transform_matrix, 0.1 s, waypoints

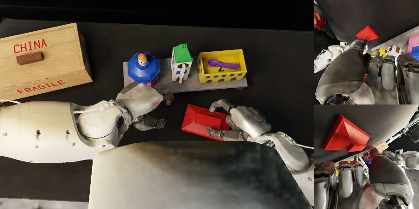R 362 -112 57, 14 63 -76, -98 22 0, 44, tips -58 -64 202, -55 -118 202, -28 -75 100, -8 -78 93, 10 -86 82. L 364 27 108, 4 -43 -90, 98 -17 12, 40, tips -50 71 197, -48 121 197, -26 77 97, -6 79 93, 13 86 84. Camera 175 37 783, 30 2 -96, 6 -100 0
right matrix: -0.169 -0.975 0.144 0.362 -0.743 0.222 0.631 -0.112 -0.647 0.000 -0.762 0.057; gripper: 0.044; thumb: -0.058 -0.064 0.202; index: -0.055 -0.118 0.202; middle: -0.028 -0.075 0.100; ring: -0.008 -0.078 0.093; little: 0.010 -0.086 0.082
left matrix: 0.204 0.978 0.036 0.364 0.885 -0.168 -0.435 0.027 -0.419 0.120 -0.900 0.108; gripper: 0.040; thumb: -0.050 0.071 0.197; index: -0.048 0.121 0.197; middle: -0.026 0.077 0.097; ring: -0.006 0.079 0.093; little: 0.013 0.086 0.084

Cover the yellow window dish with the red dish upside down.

right matrix: -0.170 -0.975 0.140 0.361 -0.745 0.220 0.630 -0.111 -0.645 0.003 -0.764 0.055; gripper: 0.043
left matrix: 0.202 0.971 0.128 0.365 0.935 -0.152 -0.322 0.092 -0.293 0.185 -0.938 0.134; gripper: 0.043; thumb: -0.050 0.072 0.197
